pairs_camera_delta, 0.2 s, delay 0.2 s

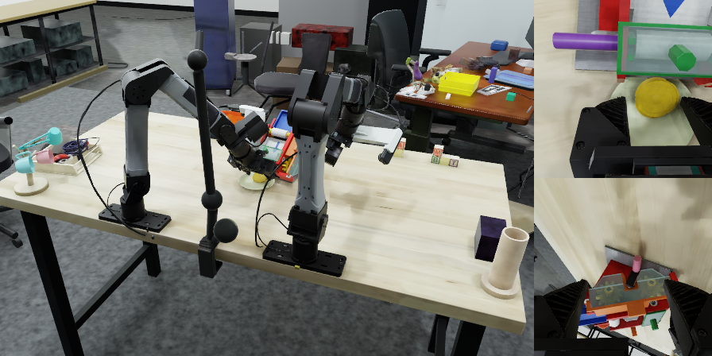R 209 -87 1398, -10 48 87, -46 75 -47, 93. L -25 -19 1479, 32 40 86, 87 24 -43, 68. Camera 740, 0 -87 -49

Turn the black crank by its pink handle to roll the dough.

R: position x=+0 y=+0 z=+0 rotation rx=+0.1 ry=+0.0 rz=+0.0 grip=+1 | L: position x=+4 y=+6 z=+3 rotation rx=-0.8 ry=+1.1 rz=+0.7 grip=-1
